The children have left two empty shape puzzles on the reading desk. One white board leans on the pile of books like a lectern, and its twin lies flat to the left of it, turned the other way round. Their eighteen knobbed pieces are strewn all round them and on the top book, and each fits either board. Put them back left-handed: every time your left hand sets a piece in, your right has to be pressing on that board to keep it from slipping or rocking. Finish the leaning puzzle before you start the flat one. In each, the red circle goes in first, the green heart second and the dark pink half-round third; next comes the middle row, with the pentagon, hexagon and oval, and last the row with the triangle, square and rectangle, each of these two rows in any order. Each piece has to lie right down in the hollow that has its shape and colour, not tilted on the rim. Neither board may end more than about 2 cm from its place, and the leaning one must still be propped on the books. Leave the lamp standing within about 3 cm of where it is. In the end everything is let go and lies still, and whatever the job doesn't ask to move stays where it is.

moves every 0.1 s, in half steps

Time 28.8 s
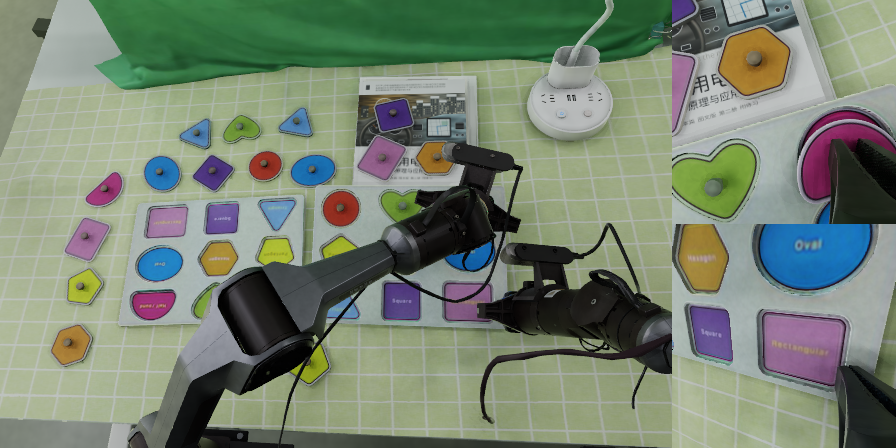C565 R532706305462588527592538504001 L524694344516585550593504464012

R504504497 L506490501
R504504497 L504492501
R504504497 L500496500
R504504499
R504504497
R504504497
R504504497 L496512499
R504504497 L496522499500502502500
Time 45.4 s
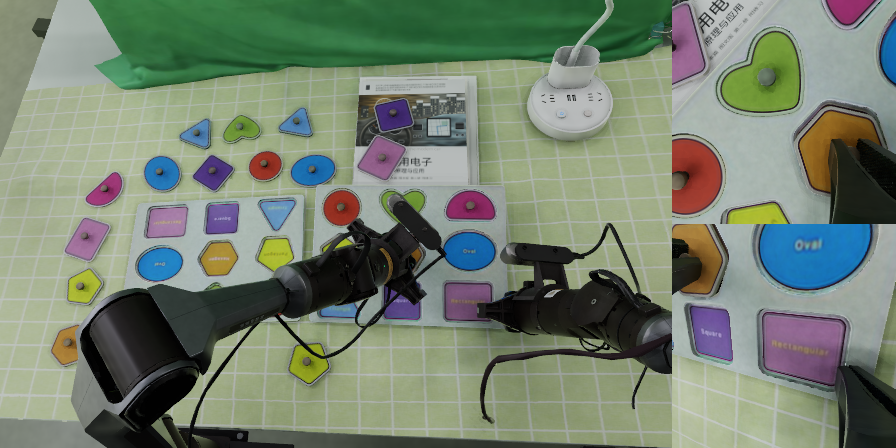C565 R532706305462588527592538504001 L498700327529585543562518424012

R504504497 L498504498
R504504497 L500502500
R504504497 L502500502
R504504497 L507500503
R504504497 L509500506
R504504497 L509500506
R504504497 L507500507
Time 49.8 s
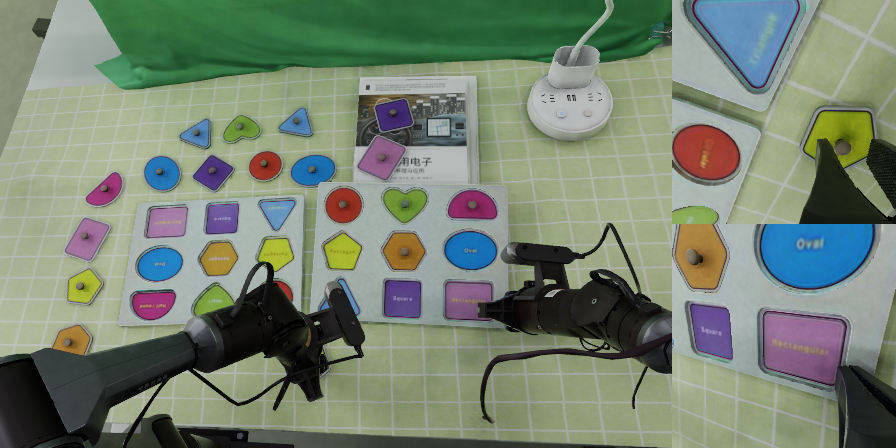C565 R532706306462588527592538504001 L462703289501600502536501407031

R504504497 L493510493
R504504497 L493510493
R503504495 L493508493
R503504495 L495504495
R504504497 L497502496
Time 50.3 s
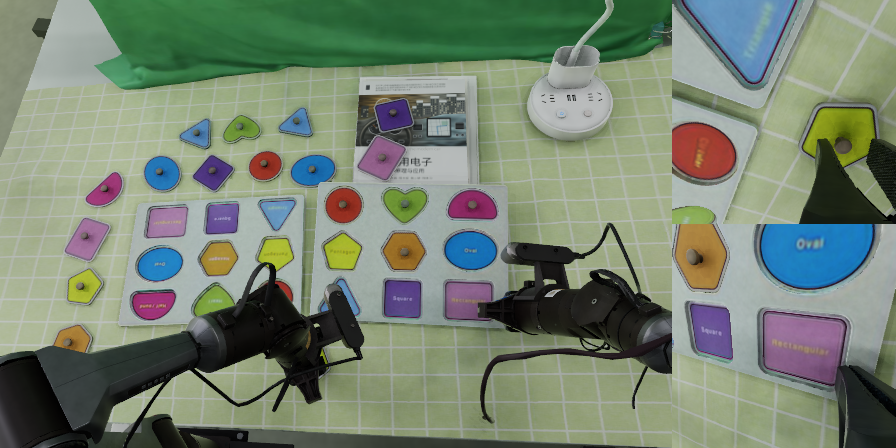C565 R532706306462588527592538504001 L461704288499600500536501407031

R502504498
R504504497
R504504497 L496510501500500500495
R503504495 L496522501500500500495
R503504495 L496524501500500500493
R504504497 L500522502502500498493
R504504497 L501512504502500498493
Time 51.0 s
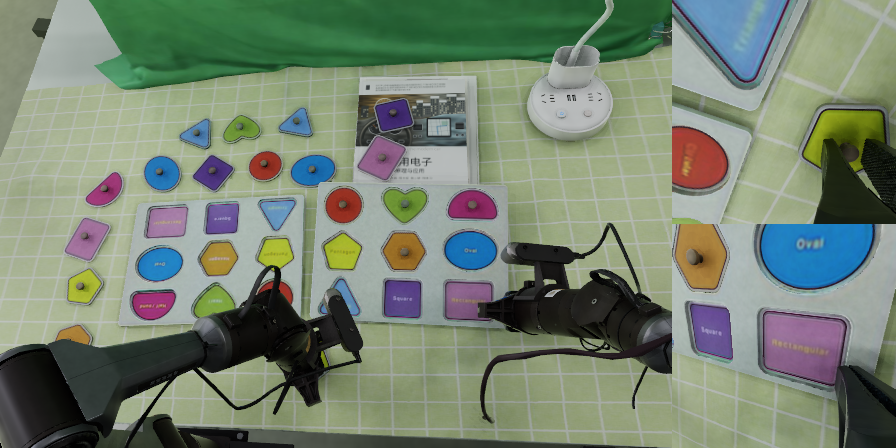C565 R532706306462588527592538504001 L460708287499600500536500407022

R502504498 L501506504502500500493
R504504497 L501504504502500500493
R504504497 L501504504502500500493
R503504495 L500504502502502500493
R504504497 L500504502500502500494
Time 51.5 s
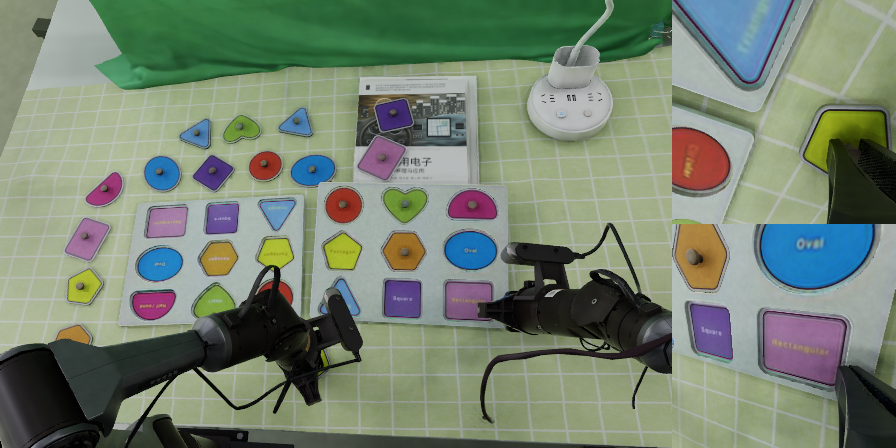C565 R532706306462588527592538504001 L460708288499600500536501407014

R504504497 L500496502500502500494
R503504495 L500488502500500500495
R502504498 L504472518504490499495
R504504497 L508456537510480500495
R504504497 L527444580521464492495
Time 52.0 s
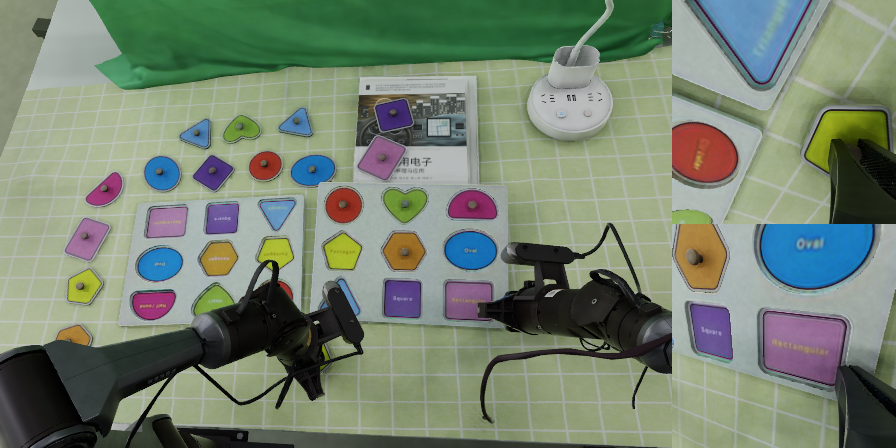C565 R532706306462588527592538504001 L461705291499600502542502409012

R503504495 L540442616529452484506
R502504498 L549446641535450481500
R504504497 L551456649533450481500
R503504495 L555466648531458480500
R503504495 L556472646528464478500
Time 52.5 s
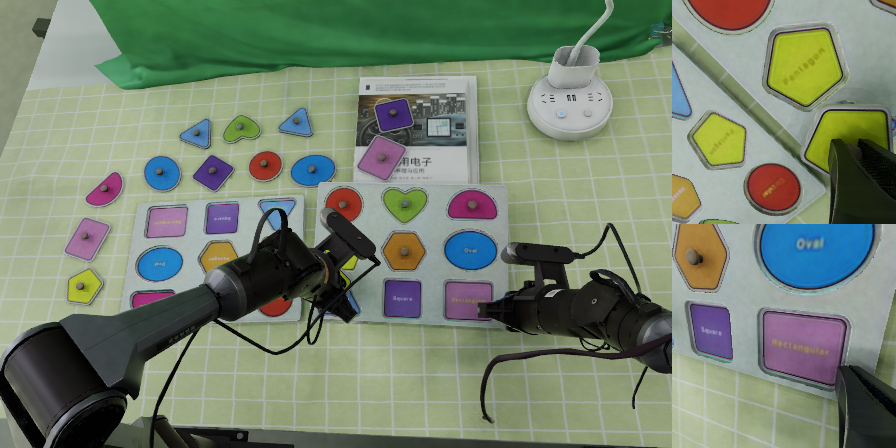C565 R532706306462588527592538504001 L471697317506597522570511429012

R504504497 L541490610522478485500
R504504497 L524504577513486491500
R502504498 L510506541507494496500
R504504497 L507498523505498497500
R503504495 L506490517505500497500
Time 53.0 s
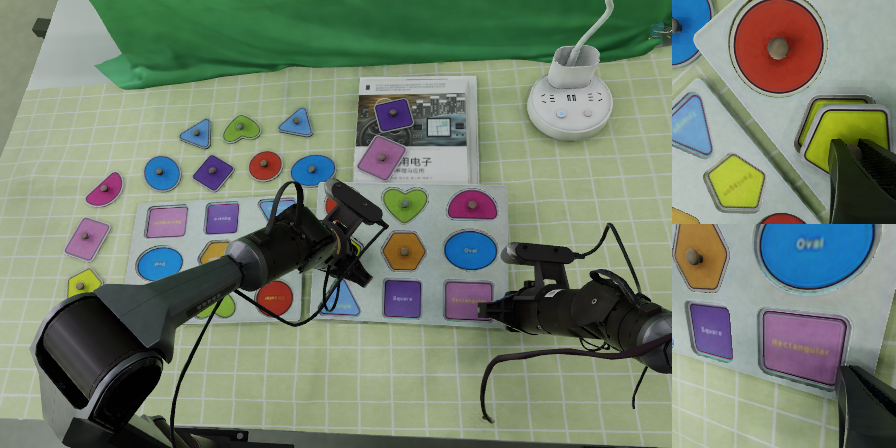C565 R532706306462588527592538504001 L474699327508596527576512436012

R504504497 L505488515505500497500
R504504497 L505488515505500497500
R503504495 L507488513505500497500
R501504496 L504490511
R504504497 L504492507
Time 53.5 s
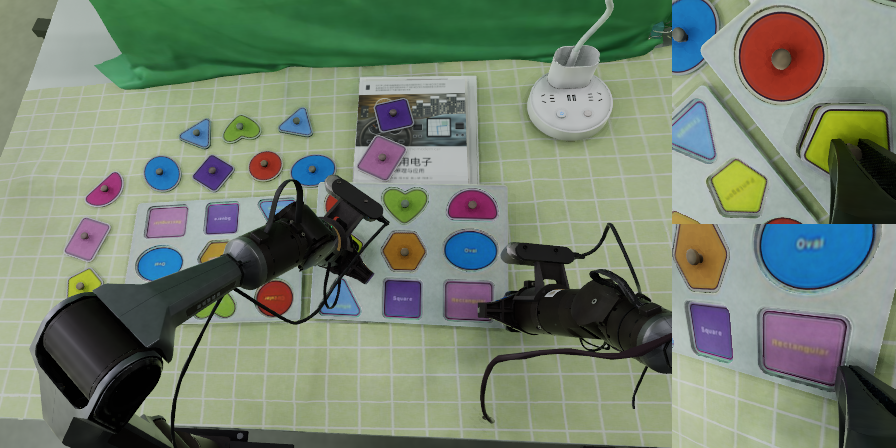C565 R532706306462588527592538504001 L474698329509595529576512436012

R504504497 L501496504
R502504498
R503504495
R503504495
R504504497
R502504498 L498508500
R503504495 L498516500
R503504495 L496520501
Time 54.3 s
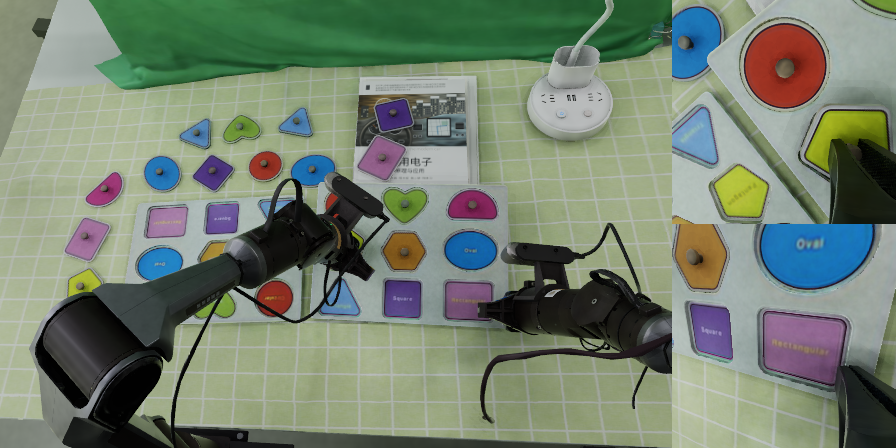C565 R532706306462588527592538504001 L475698330510595531576513436012

R504504497 L495526497
R504504497 L493524495
R501504496 L494518493
R503504495 L494512493
R504504497 L494510493
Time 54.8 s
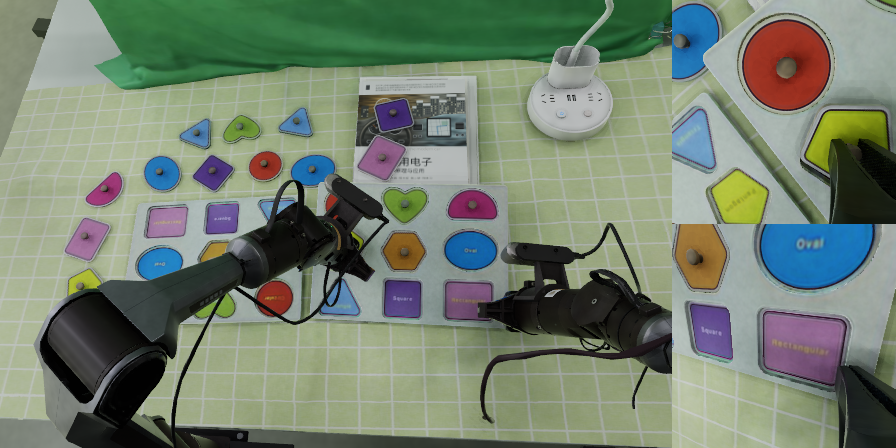C565 R532706306462588527592538504001 L475700331510595531576513437012

R504504497 L494510493
R503504495 L494508493
R502504498 L494508491
R504504497 L492506489
R503504495 L491506487
R501504496 L489504488
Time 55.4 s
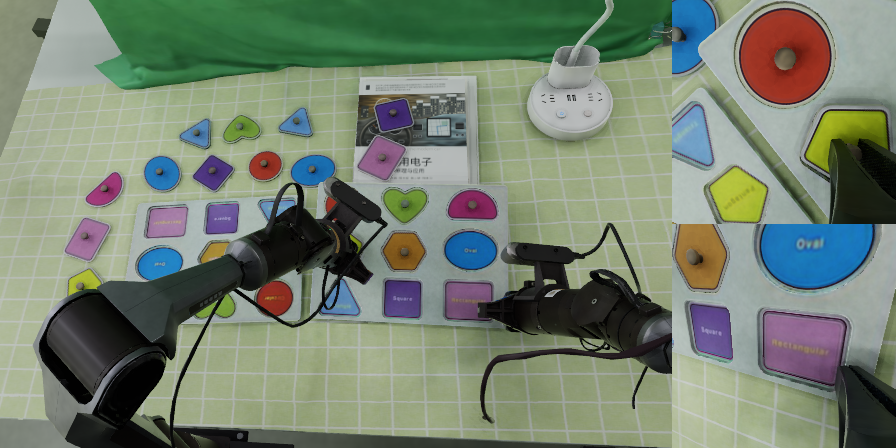C565 R532706306462588527592538504001 L474701330510595530576513436012

R504504497 L492504489
R504504497 L492502491
R504504497 L494502493
R502504498 L494502493
R504504497 L495502495
R504504497 L495502495
R501504496 L495502495
R503504495 L495502495
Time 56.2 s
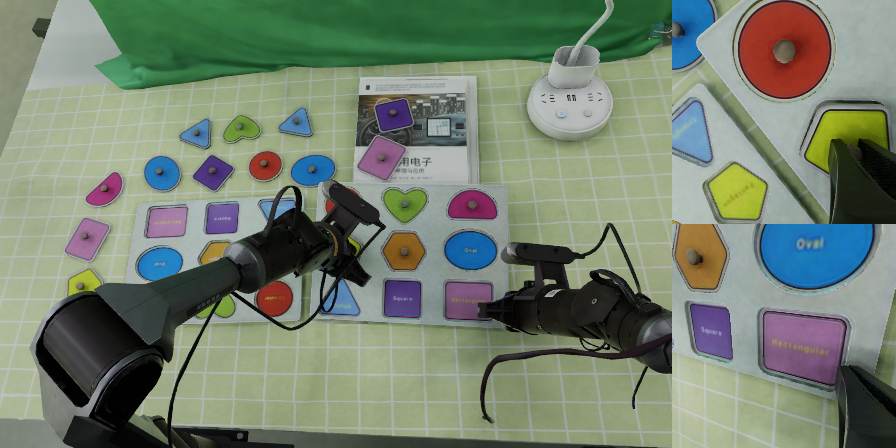C565 R532706306462588527592538504001 L473701329510595530576512436012

R504504497 L497502496
R504504497 L497502496
R502504498 L497502496
R504504497 L498502498
R504504497 L498500498498500500520
R504504497 L498500498500500500520
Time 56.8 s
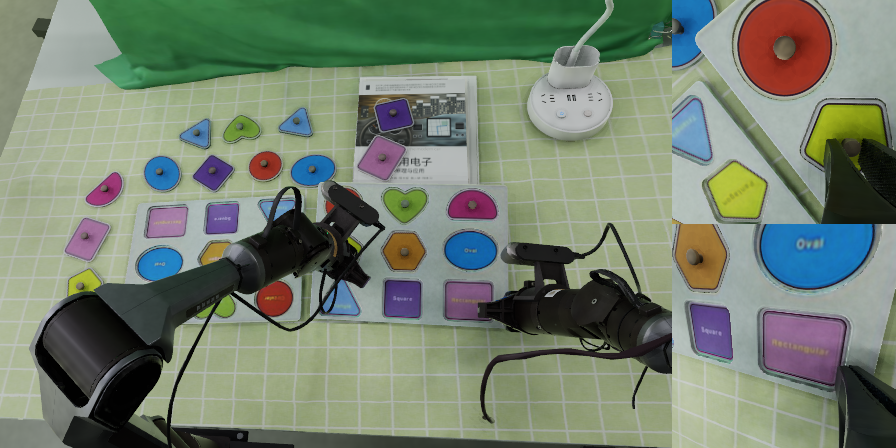C565 R532706306462588527592538504001 L473702328509595529576513436024

R504504497 L500500500500500500513
R504504497 L506494507
R502504498 L508492509
R502504498 L507492507
R504504497 L507494507
R504504497 L507482505
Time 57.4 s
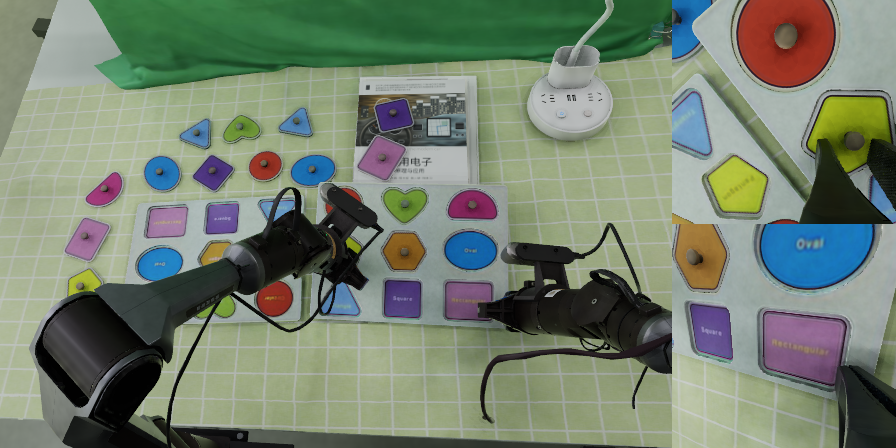C565 R532706306462588527592538504001 L472702328508595529576513436031

R502504498 L504472501
R503504495 L488454490494476491500
R504504497 L474444481485452485500
R504504497 L462450495477422476500
R502504498 L454462515471402469500
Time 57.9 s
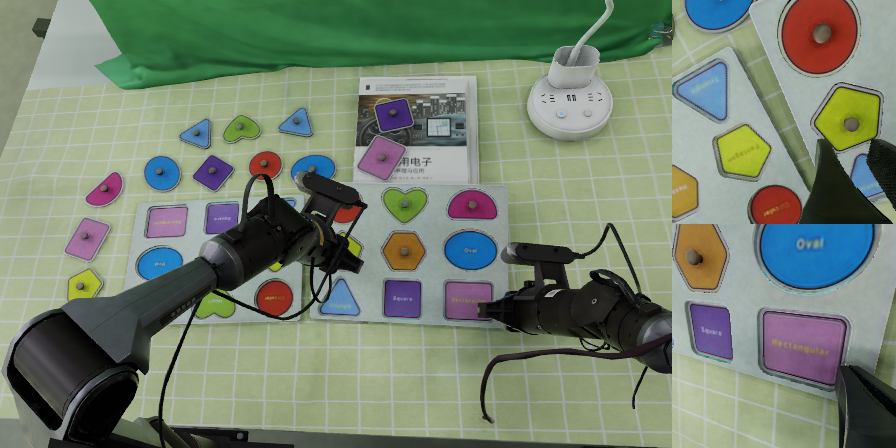C565 R532706306462588527592538504001 L468693328509596526591502459031

R502504498 L455478538469390468500
R504504497 L461488547467388466500
R503504495 L468498555465388466500
R502504498 L473508559461390467500
R502504498 L481514565458390466500
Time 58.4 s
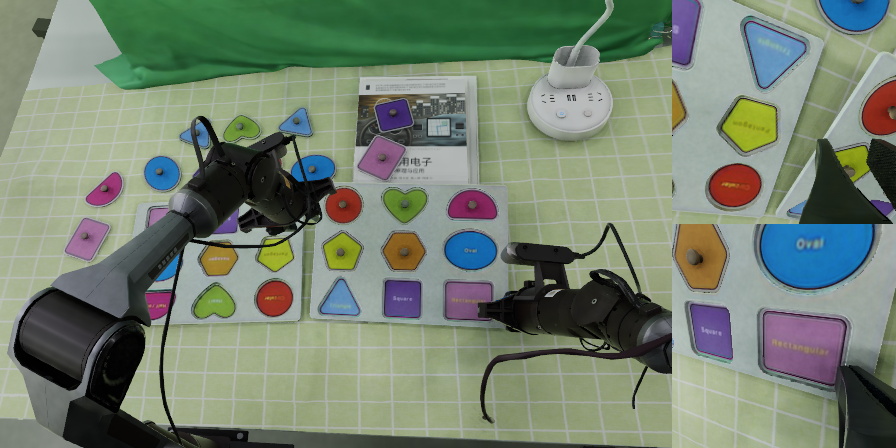C565 R532706306462588527592538504001 L461690341516597515590479537031

R504504497 L486516570458392464500
R504504497 L494522579456394462500
R504504497 L501524586455396460500
R501504496 L509534606466414462500
R502504498 L513544622477432466500
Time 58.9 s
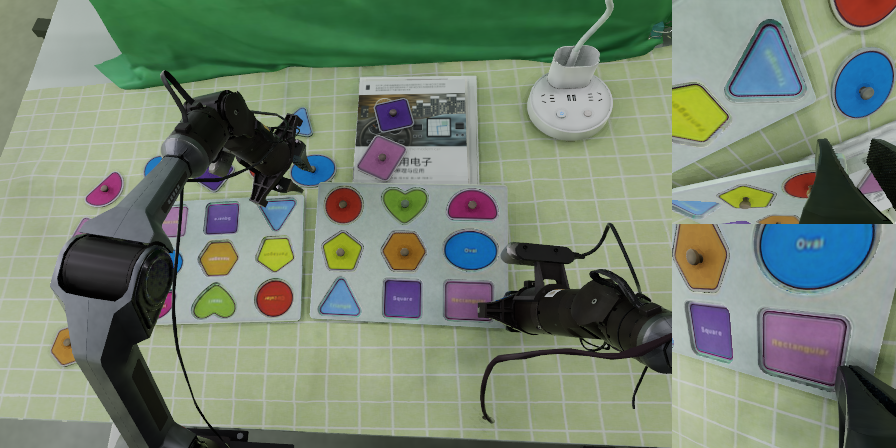C565 R532706306462588527592538504001 L459693359531595509541478589031

R504504497 L517552593487462478500
R504504497 L521556553492484489500
R502504498 L520538516495496495500
R501504496 L515520503
R503504495 L512506500
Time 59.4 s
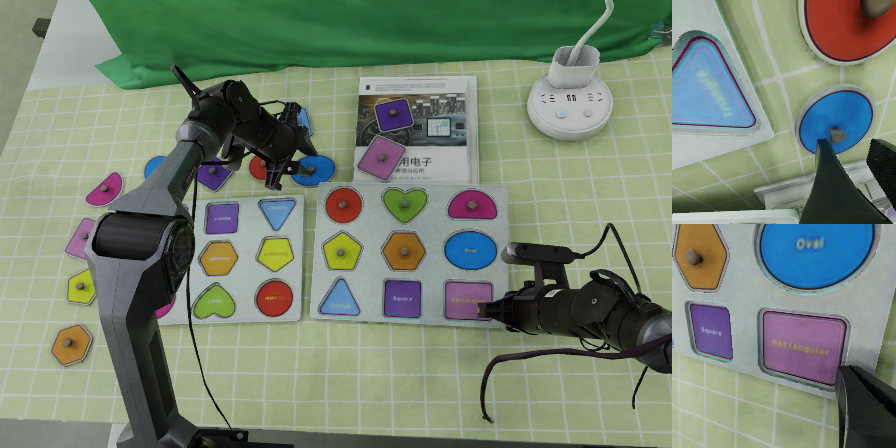C565 R532706306462588527592538504001 L460702371538592510524480595031

R504504497 L510502500
R504504497 L510502500
R502504498 L510504500
R502504498 L508504498
R503504495 L504502499
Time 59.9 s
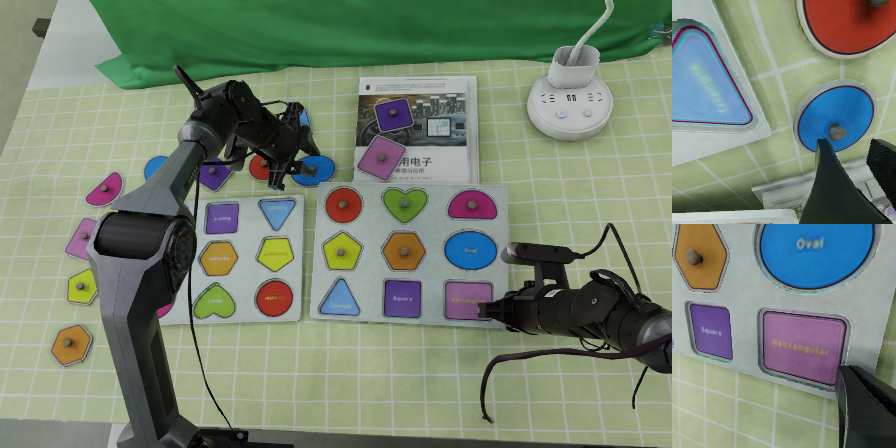C565 R532706306462588527592538504001 L461703371538592510524480595031

R503504495
R502504498
R504504497
R504504497 L500516492498500500495
R503504495 L501532484496500501495
R503504495 L501536484496500501493
R503504495 L501532485498502500493
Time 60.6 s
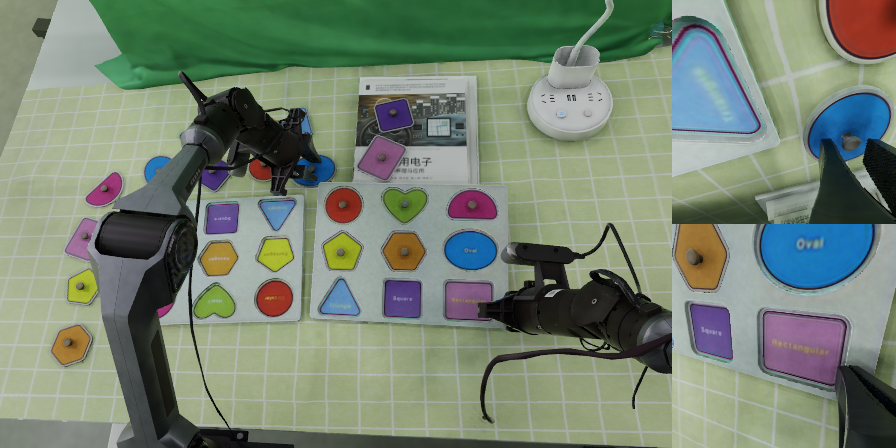C565 R532706306462588527592538504001 L461706370538592509523481595024

R502504498 L500520492498502500493
R504504497 L501514494498502500493
R503504495 L498514492498502502493
R503504495 L498514490498502502493
R504504497 L498514490496502501494
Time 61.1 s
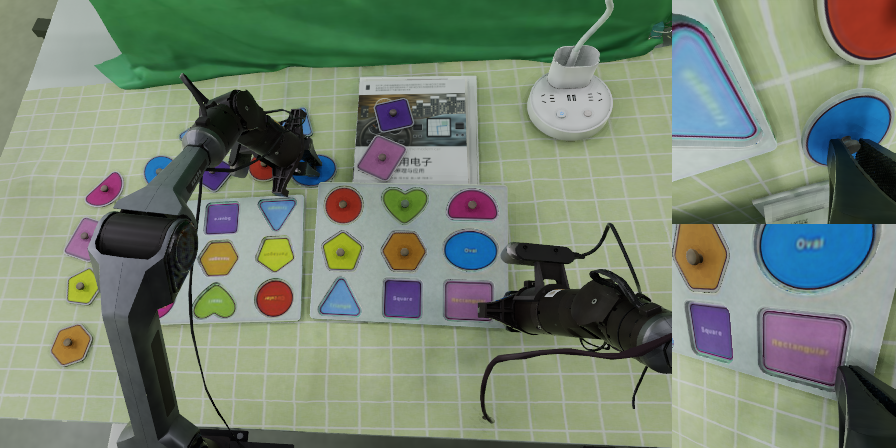C565 R532706306462588527592538504001 L462706371539591511523479595013

R502504498 L498514488496502501495
R501504496 L496500493498502500495
R502504498 L498486498498502500495
R504504497 L499462494500498502495
R504504497 L498436492500496502506
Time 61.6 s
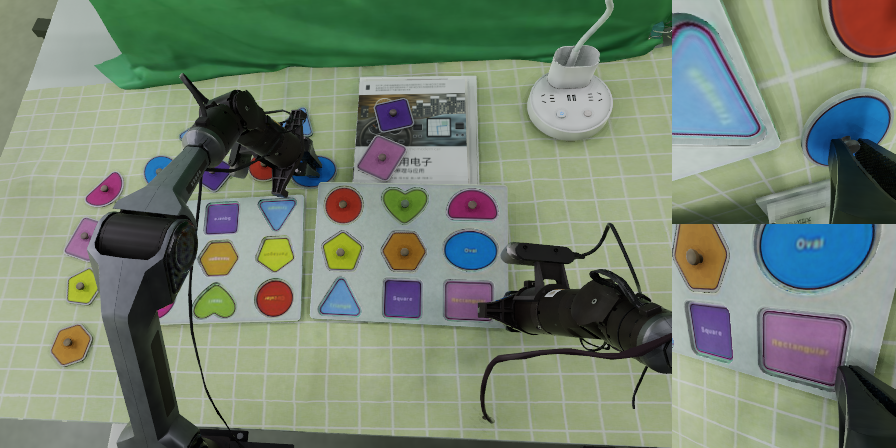C565 R532706306462588527592538504001 L462705370539592510523480595012

R503504495 L509394476512492500500
R501504496 L523362461522490498500
R502504498 L546354437527492494500
R504504497 L564362426531494492500
R501504496 L592382410528500488500
